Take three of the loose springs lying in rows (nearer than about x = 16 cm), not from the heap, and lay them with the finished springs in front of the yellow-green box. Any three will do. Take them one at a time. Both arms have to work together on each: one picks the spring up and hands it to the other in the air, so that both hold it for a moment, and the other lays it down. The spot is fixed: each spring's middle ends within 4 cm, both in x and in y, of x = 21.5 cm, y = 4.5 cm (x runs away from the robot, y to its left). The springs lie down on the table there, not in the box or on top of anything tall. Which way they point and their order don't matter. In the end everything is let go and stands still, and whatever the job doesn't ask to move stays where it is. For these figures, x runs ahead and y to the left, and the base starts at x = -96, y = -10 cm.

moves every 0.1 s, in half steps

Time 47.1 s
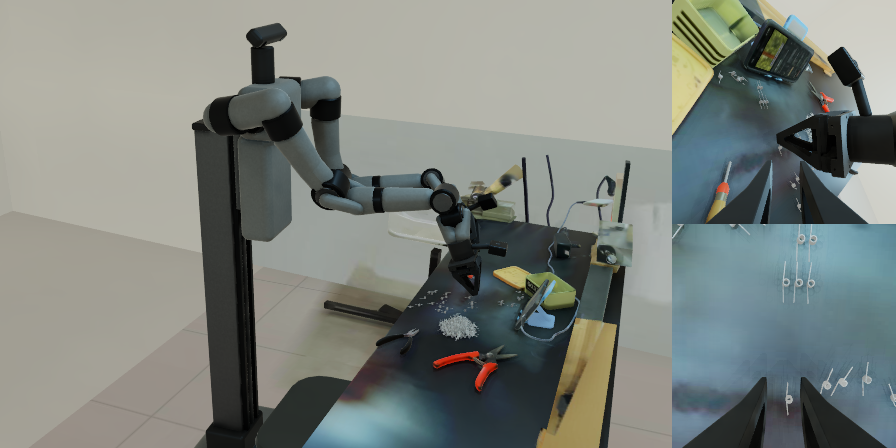C520 R585703673534593489470500405021e495644698 L590682708526525407448422465017e498661778

R501508496
R497508497
R499504496
R499504496
R497506497
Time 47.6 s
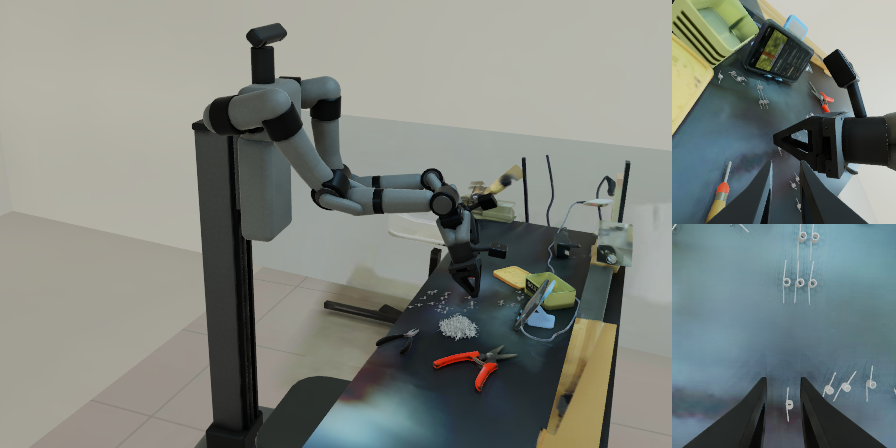C520 R585705673534593490470500405021e495644698 L590682708526525407448422465017e498661778

R499506496
R497508497
R497508497
R499504496
R497506497
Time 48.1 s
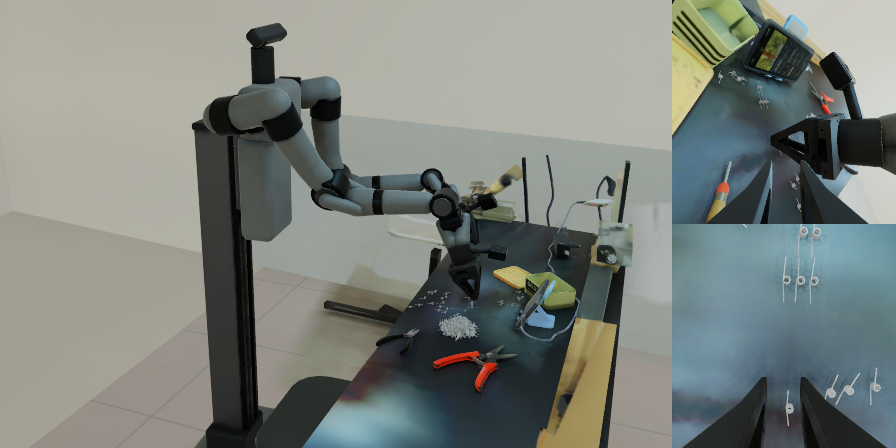C520 R585706673534593490470500405021e495644698 L590682708526525407448422465017e498661778

R499504496
R499506496
R497506497
R497508497
R500500500
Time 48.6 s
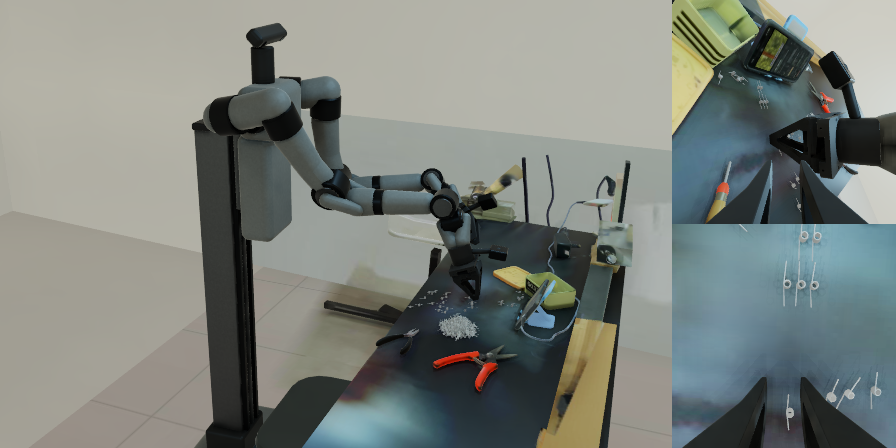C520 R586706672535593489470500405021e495644698 L590682708526525407448422465017e498661778

hold
hold
R496500499
R496500499
R496498499500500500479
R497498499500500500479
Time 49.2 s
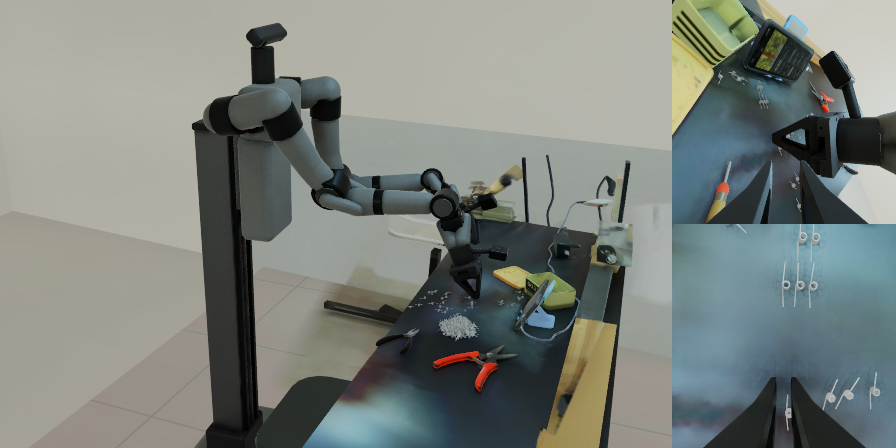C520 R586706672535593489470500405005e495644698 L590682708526525407448422465017e498661778

R496500499500500500491
hold
hold
hold
R498488501
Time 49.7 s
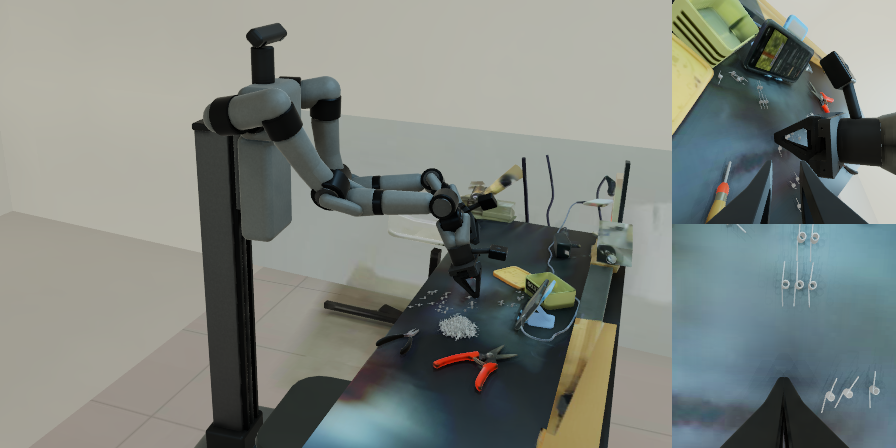C520 R585706672535593489470500405000e495644698 L590682708526525407448422465017e498661778

R498476501
R504462501512494490500
R509456501525490479500
R505464496531490478500
R503474497531490480500
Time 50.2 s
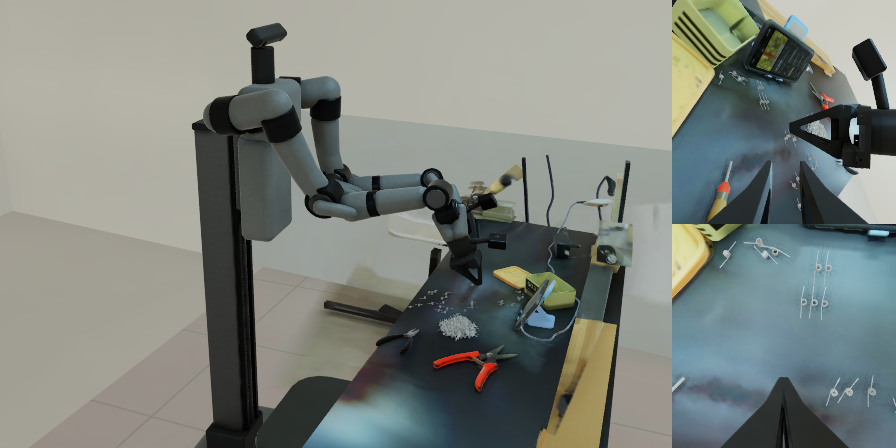C520 R587697674547588508478520404000e491648693 L590682708527525407449422465017e498661778

R508472499531488480500
R510470499531488478500
R515468495530490476500
R522464497530490476500
R523464501530490476500
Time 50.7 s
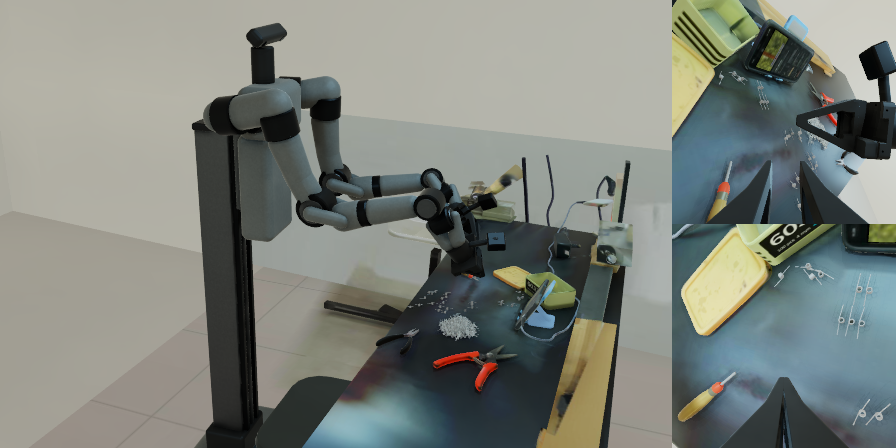C520 R590692675559572537494549413000e486650685 L590682708527525407449422465017e498661778

R527460500529488474500
R526464502529488474500 L502498487
R525466498530490476500 L505498471
R526466502530490476500 L512494452
R527466504526490477500 L516494445
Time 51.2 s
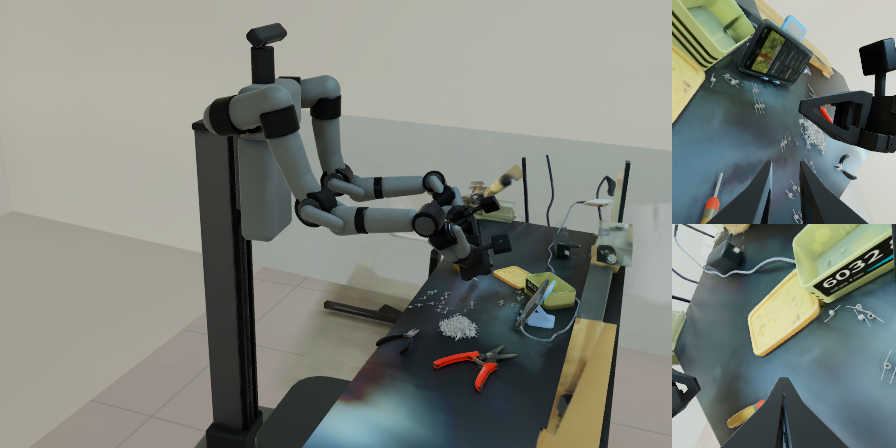C520 R595686677566546559513570430000e486648679 L591682702526524406449421466017e499660775

R520474502516492484500 L513492460
R520476502515494487500 L511494469
R520476502515496487500 L512500471
R518478503515496487500 L509500468
R516480505513496488500 L509496474
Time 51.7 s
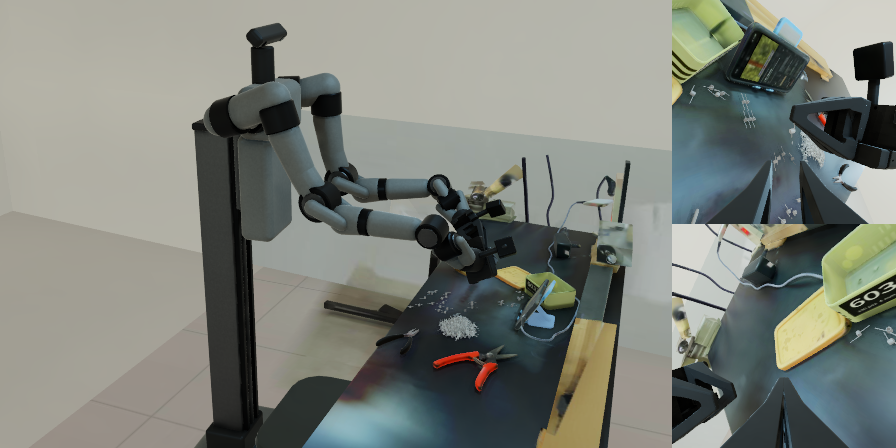C520 R598684679567533567523577440000e489644677 L593682695526524406449421466017e502658770

R514480504509496489500 L509496482
R513480502511496488500 L506498486
R513480502515496487500 L506498486
R511484501515496487500 L505498484
R512482505514496485500 L507498481
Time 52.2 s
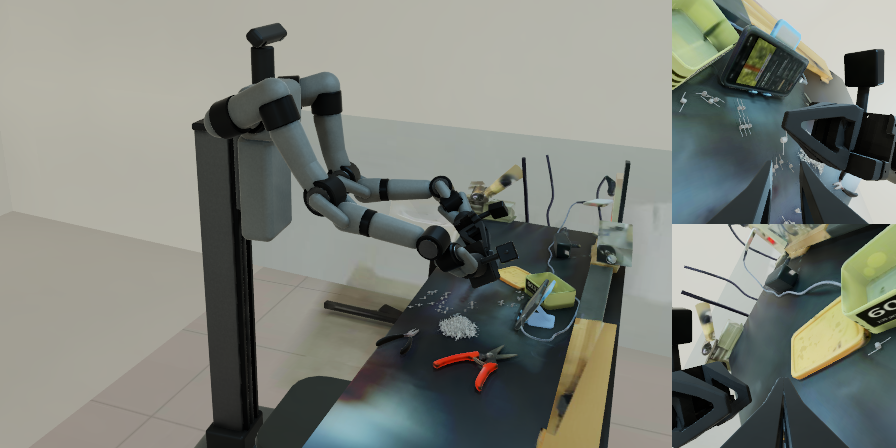C520 R599684680566518573532581451000e492640675 L594682691526524406449421466017e504657768

R511480503509496489500 L505498488
R511482501505498494500 L504496492
R511480501 L504498499
R510480499e499498498
R507486502e496504499
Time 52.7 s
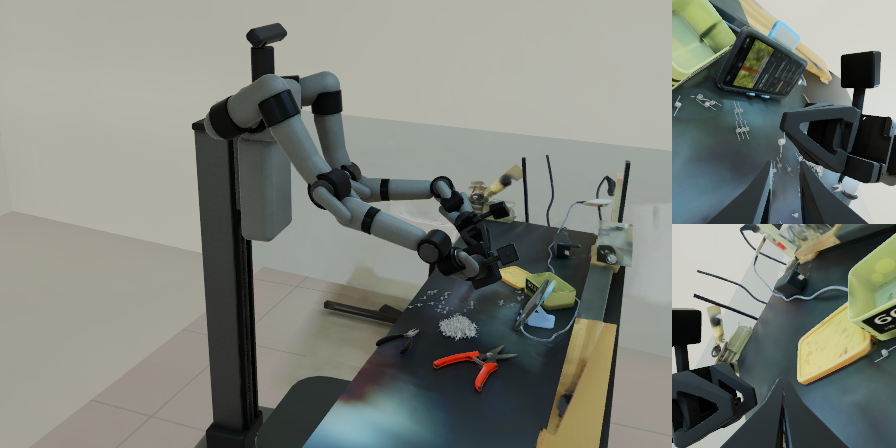C520 R600683680565514574535582455000e494635673 L594682689526524406449421466017e504656767

R505488503e496504499
R503494501
R498508494
R497508497
hold
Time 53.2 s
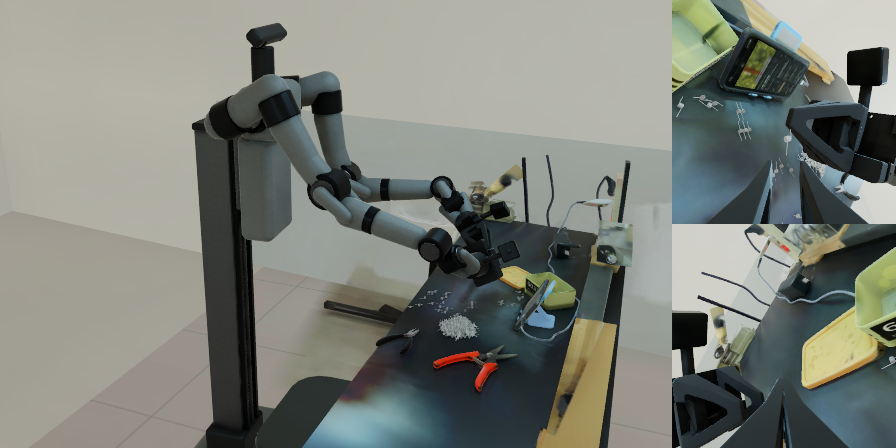C520 R600681680565513575536582455000e494636673 L594682689527524407449421465017e504656767

R503496497
hold
hold
hold
hold
hold
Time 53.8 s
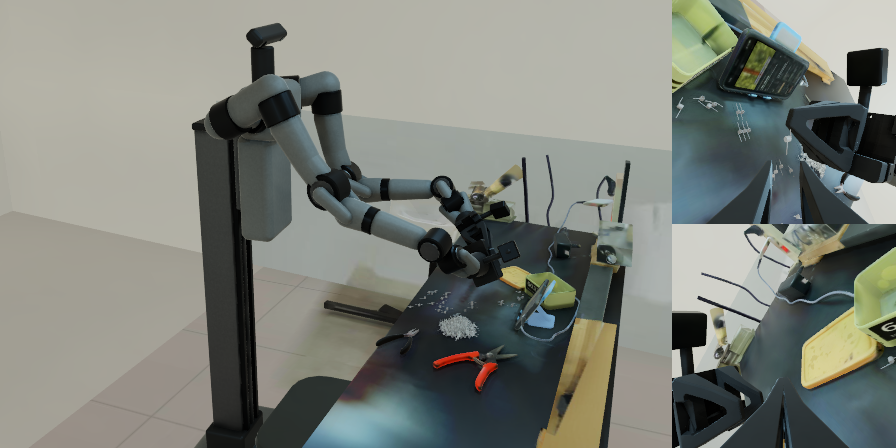C520 R600681680565513575535582455000e494636673 L595682689527524407449422465017e504656767

hold
hold
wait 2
Re494510502 L494508487
Re494510502 L490514476
L491512480
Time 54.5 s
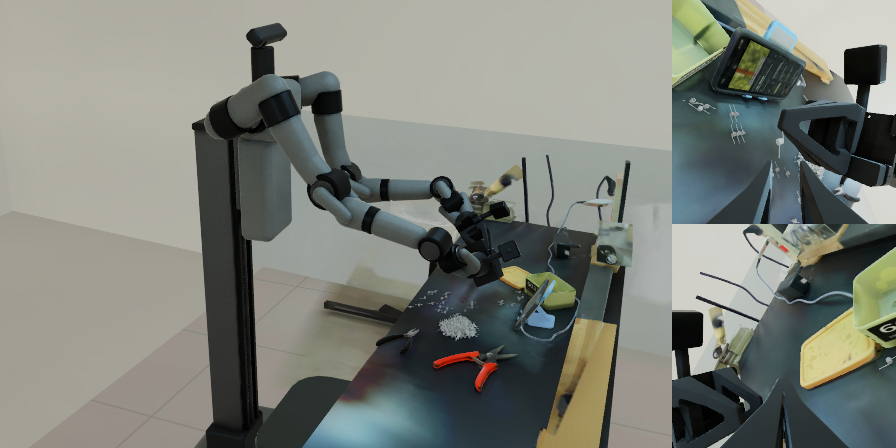C520 R600681680565513574535582454000e494636673 L594681686526524407448422465017e504656766

L493518485
L496522487
L492520482
R498504501 L494514487
L499512492
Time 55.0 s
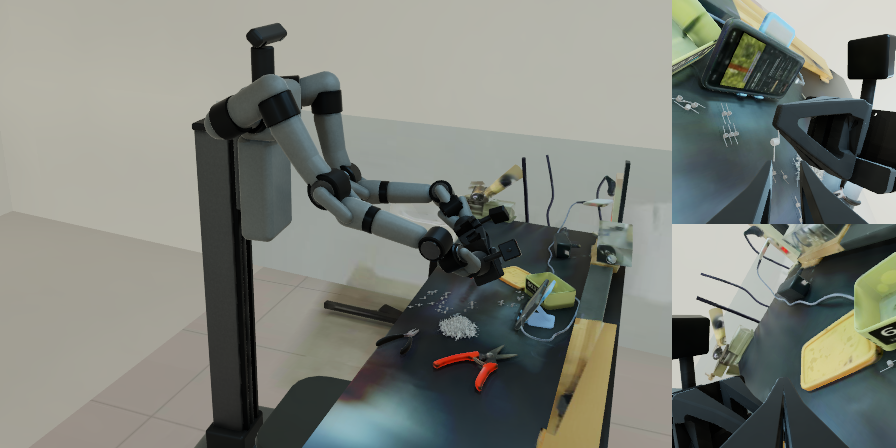C520 R601681680566513574536581454000e494636673 L593683683526524407448422465017e504656764

R498504501 L503514491
R497508503 L503512491
R498506501 L507506489
R498506501 L507504489
Re496508499 L504504492
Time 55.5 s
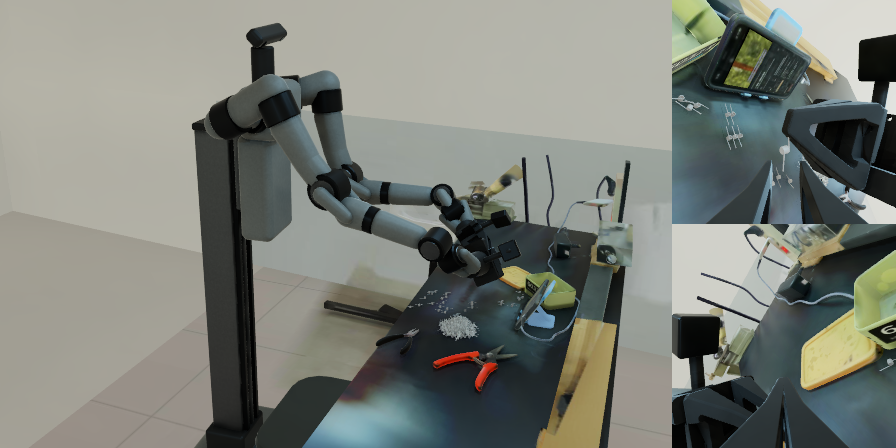C520 R600681680566513574536582454000e494636674 L594685681527525407449422464017e505655762

L503504495
L501504497
hold
hold
hold
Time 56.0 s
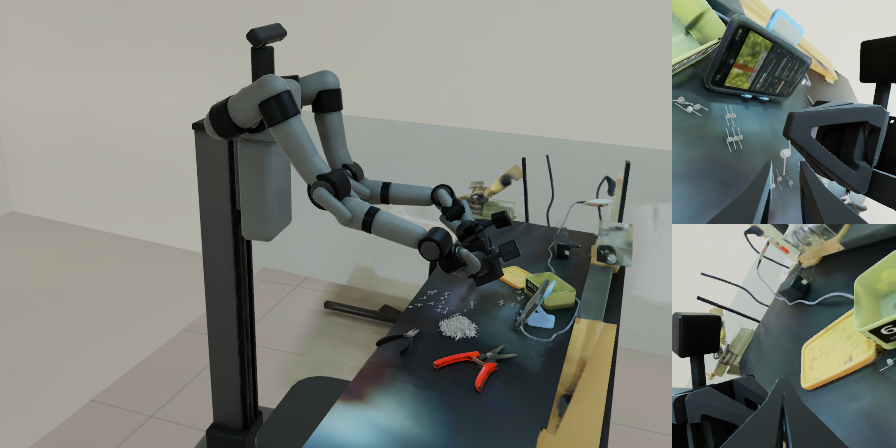C520 R600681680566513574536582454000e494636674 L594685680527525407449422464017e506655762

Re494512502 L500502500497502499483
Re494512502 L498502501497502499483
R500504500 L501504502499500498494
R498508501 L498504501
R498506501 L498504501
